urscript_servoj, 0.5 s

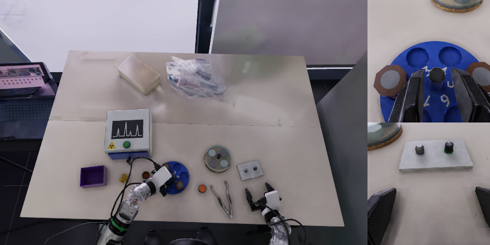R joints 15 -27 -22 -5 24 15 38, 269 -275 10, 89 26 -37, 26 -96 -5, 81. L joints -19 37 -13 -28 -24 54 -29, 303 58 40, 52 -65 -55, -78 -63 1, 27. Camera 78 15 985, 43 0 -90, 2 -100 0
servoj([0.2600, -0.4734, -0.3753, -0.0913, 0.4268, 0.2660, 0.6680]) # right
rq_move(0) # right
servoj([-0.3345, 0.6455, -0.2212, -0.4960, -0.4128, 0.9442, -0.5069]) # left
rq_move(170) # left

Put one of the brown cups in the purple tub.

servoj([-0.5018, 0.7751, -0.0643, -0.5568, -0.5612, 1.2198, -0.5941]) # left
rq_move(117) # left
